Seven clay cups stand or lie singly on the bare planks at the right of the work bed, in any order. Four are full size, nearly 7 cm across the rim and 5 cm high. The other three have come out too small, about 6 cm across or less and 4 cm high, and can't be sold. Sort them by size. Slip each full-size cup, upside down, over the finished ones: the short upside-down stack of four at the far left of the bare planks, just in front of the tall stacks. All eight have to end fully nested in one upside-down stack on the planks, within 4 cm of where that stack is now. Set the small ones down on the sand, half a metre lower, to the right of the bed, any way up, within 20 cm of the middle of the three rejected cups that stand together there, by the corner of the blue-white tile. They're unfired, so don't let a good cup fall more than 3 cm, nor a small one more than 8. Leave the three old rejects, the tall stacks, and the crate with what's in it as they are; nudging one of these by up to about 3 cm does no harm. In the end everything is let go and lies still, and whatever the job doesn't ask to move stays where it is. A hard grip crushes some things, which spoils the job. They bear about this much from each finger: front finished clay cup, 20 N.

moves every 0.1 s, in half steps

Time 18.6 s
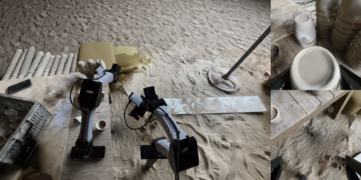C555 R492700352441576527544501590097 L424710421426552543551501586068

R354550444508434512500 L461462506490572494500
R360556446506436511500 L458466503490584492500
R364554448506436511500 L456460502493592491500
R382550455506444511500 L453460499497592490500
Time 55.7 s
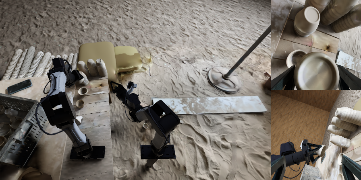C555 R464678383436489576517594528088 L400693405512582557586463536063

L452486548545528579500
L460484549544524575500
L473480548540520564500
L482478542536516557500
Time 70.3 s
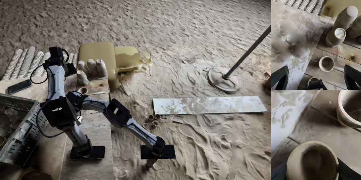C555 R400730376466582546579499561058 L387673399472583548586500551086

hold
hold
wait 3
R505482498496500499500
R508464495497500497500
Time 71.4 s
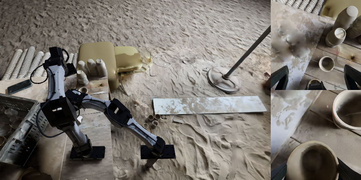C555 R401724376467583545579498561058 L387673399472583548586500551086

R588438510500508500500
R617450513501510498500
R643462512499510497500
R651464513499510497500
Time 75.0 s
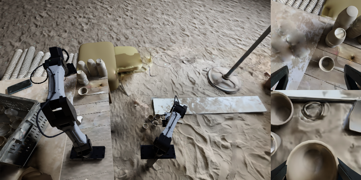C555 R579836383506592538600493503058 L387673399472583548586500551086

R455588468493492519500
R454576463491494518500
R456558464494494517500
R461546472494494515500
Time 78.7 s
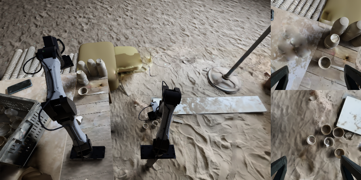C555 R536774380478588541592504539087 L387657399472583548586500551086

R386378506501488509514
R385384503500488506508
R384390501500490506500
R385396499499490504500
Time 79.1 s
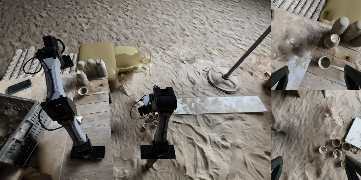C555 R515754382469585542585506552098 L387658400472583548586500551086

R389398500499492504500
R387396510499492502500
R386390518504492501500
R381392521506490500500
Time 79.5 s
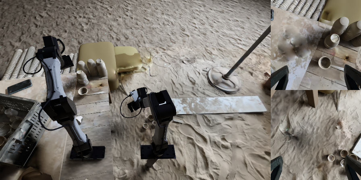C555 R494738384462583540579507562098 L387658400472583548586500551086

R380394518506490500500
R375400518506490500500
R373400520507490503500
R367404522509488504500
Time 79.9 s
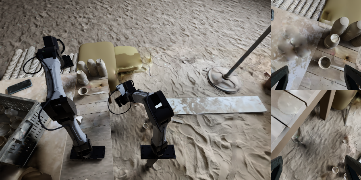C555 R471722387454580539570505571098 L387658400472583548586500551086

R363416522507488503500
R357440522506486500500
R354456519506486500500
R352472518508486501500
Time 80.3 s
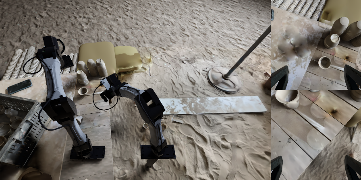C555 R448712390448577537561504579098 L387658400472583548586500551086

R348478521509486504500
R358492523509488504500
R372502521509488504500
R403510518507494503500
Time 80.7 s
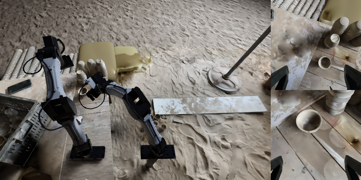C555 R421712393441574533551503586098 L387658400472583548586500551086

R427512517506496502500
R452506518506500500500
R466500521508502501500
R480494518507504503500
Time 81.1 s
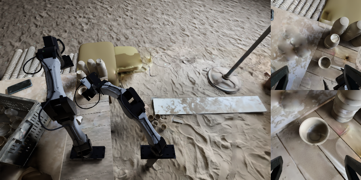C555 R414715394440574531549503587098 L387658400472583548586500551086

R486490514506504502500
R489488511506504502500
R489488511506504502500
R489490511506504500500
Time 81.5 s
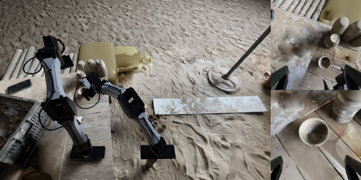C555 R414715395440573531549503587098 L387658400472583548586500551086

R489490511506504500500
R493492508506502502500
R497496503
R497498503
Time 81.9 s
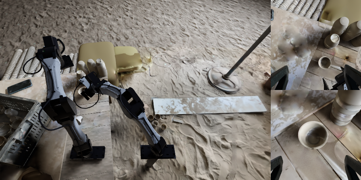C555 R413714395440573533549501587098 L387658400472583548586500551086

hold
hold
hold
hold
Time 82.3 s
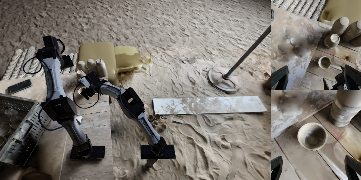C555 R413713396440572534550500587098 L387658400472583548586500551086

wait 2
R501504496
R503504499
R478526502
R452546507497500497500
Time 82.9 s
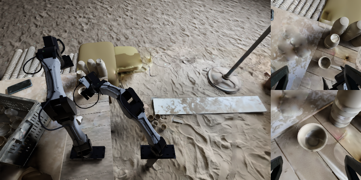C555 R411715396439572534549500587098 L387658400472583548586500551086

R435564518
R436566522
R457548522
R475528525
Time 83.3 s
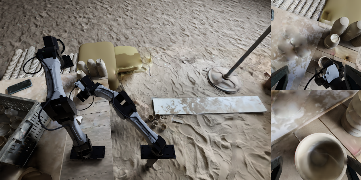C555 R400727399439572533548500588098 L387658400472583548586500551086

R489508524500504500495
R496502522500504500495
R501498515500504500495
R506500513498504499495
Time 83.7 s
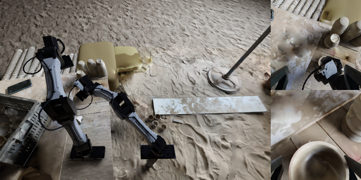C555 R398728401439572534548500588092 L387658400472583548586500551086

R509500510498504499495
R507498509498504499495
R507498509498504499495
R507498509498504499495
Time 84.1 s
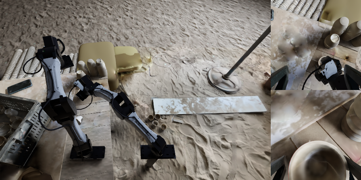C555 R398728401439572533548500588086 L387658400472583548586500551086

R505498508498504499495
R505498504500502500495
R504500501500500500495
R502500501501500498495
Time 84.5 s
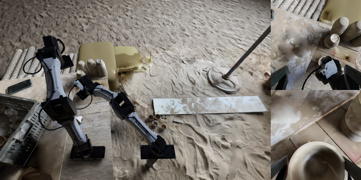C555 R398727401439572534549501587078 L387658400472583548586500551086

R503502499501500498495
R502500501500500500495
R500500500500500500495
hold
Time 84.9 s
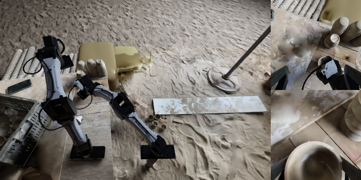C555 R398728402440572534549500587072 L387658400472583548586500551086

hold
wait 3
R501500498500500500495
R500500500500500500495
hold
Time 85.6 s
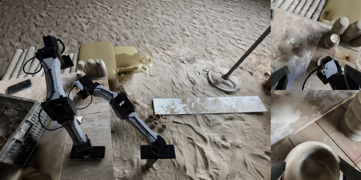C555 R398728402440572534549500587067 L387658400472583548586500551086

hold
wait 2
R500498500500500500495
R500498500500500500495
R500498500500500500495
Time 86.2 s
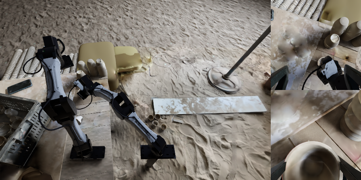C555 R398728402440572534549500587067 L387658400472583548586500551086

R500498500500500500508
hold
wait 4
R501478498
R501458496496500499500
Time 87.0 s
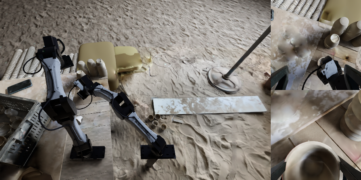C555 R399728401440573534549500587067 L387658400472583548586500551086

R503412503495504513500
R499370513496508528500
R509346514491514550500 L511510494497494486500
R515310517488518570500 L521520489496490473500
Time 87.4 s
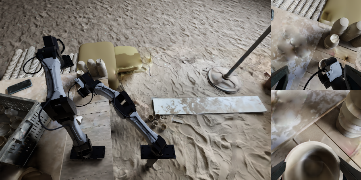C555 R402721401438572532554510583067 L387657400473583549585498552086

R524290516489522586500 L537534486490484453500
R521280519491524595500 L550546481485480439500
R531292514492524598500 L562550479483476427500
R538306508491522597500 L571552476481476422500
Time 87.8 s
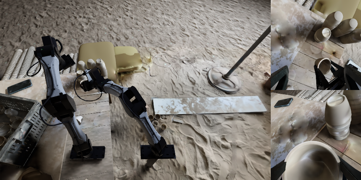C555 R410701402422551538559538571067 L393662400491589545576477560086

R551316507491522597500 L577546474480474417500
R562316507492522598500 L577538478483474416500
R571318506494522599500 L579530479483474416511
R577320502496522599500 L581524480483476416511
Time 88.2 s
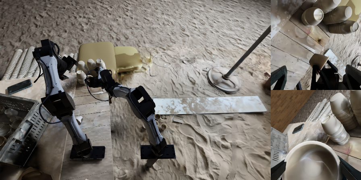C555 R421689403415525547550566556067 L401667399519589542555455570093

R577342500498522595500 L583524480480476413507
R579364496500520590500 L583520480480476413500
R572396496501518575500 L582510482480476413500
R565418497503518563500 L580498481482476414500
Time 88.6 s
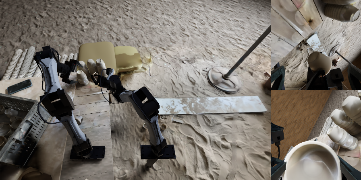C555 R430683403416504554533583544067 L410672398544581538530447579097

R547430495507514548500 L581478484487476418500
R531440493510508536500 L579466483491476424500
R520444493512506526500 L576454482493480433500
R515452495512504520500 L571450482496484443500
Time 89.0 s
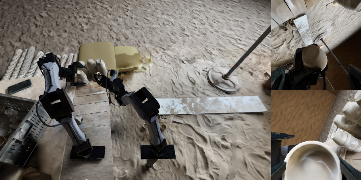C555 R435681402419492559521589541067 L420672396567563539497449586097

R511458498512504513500 L556458483498490456500
R510462497511502511500 L539470481496492466500
R509468499510502508500 L530476484498496478500
R509468499510502508500 L524478483498500484500
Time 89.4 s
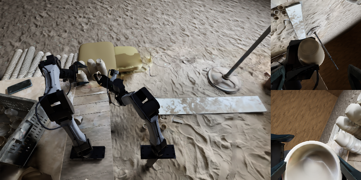C555 R435679402420489559519589542067 L424671396572554543486451586097

R509472499508502507500 L522478483500500489500
R507478498507502505500 L520480482499502491500
R506484500 L520482482498502493500
R504488500 L518482481498502493500
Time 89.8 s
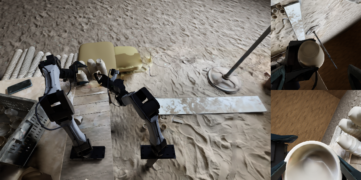C555 R436677402421486559517588544067 L424670396573553543485450586097

R503490499 L518484481498502493500
R503492499 L515490484498502495500
R501492498 L510498491495502496500
R500494500 L506504496
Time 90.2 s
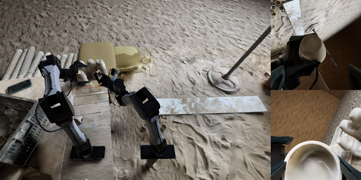C555 R436676402421485559517588545067 L426667394574551543485451586097

L503504499
L499504502
L497504503
L497504503
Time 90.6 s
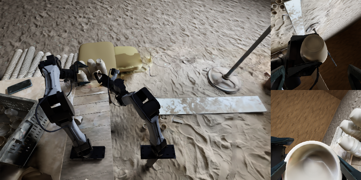C555 R436676402421485559517588545067 L426667394575551542485452586097

L497504503
L496504505
L498504506
L499504504
L497504503
L497502503
L499502504
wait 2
